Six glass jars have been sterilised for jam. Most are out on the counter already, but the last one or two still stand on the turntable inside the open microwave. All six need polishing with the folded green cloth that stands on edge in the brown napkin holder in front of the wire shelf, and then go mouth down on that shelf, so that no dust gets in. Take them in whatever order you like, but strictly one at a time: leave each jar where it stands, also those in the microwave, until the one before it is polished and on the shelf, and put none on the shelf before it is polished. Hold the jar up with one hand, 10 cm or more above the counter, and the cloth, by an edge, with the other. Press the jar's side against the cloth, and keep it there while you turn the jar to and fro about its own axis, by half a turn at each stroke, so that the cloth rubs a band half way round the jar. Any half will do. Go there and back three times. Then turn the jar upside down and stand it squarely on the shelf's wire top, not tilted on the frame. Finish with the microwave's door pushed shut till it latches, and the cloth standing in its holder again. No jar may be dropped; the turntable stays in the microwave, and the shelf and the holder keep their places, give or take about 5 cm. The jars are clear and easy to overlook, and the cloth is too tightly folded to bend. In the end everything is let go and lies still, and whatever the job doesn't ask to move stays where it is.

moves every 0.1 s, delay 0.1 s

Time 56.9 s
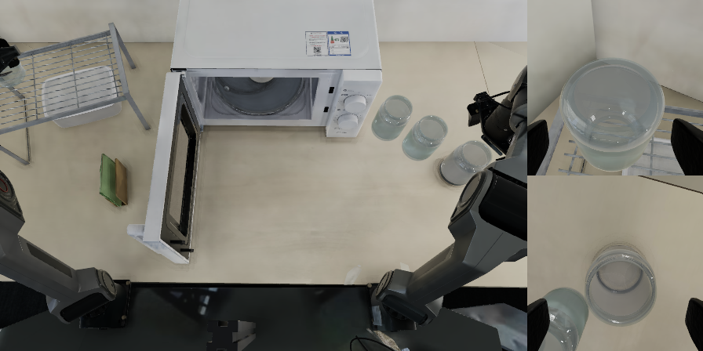C568 R620681340516598506525502403099 L352655382461557573588501547089

R501530498497500510500 L528499467491503496500
R498527500499499509500 L532509469488504496500
R496521502500499506500 L533515473488504496500
R497519503500499505500 L535518475488505496460
R498518504501499504500 L535519474488505496460
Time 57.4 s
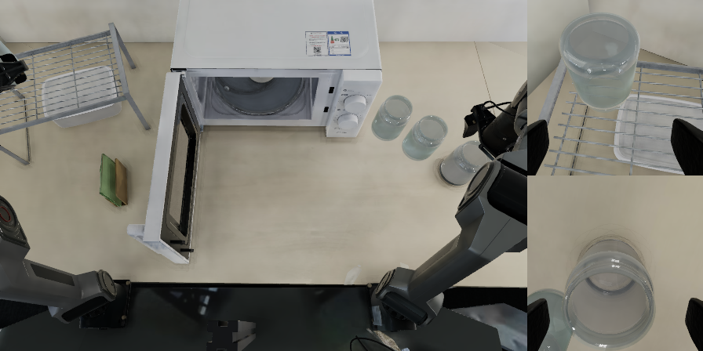C568 R620691338506600501524500403099 L362655369465567566590503544082

R498518504501499503500 L535520473488505495466
R498513503 L525514481492504496485
R498512503501500502500 L525514482492504497495
R498513503501500503500 L529516479491504497500
R498515503501500503500 L534520475489505496500
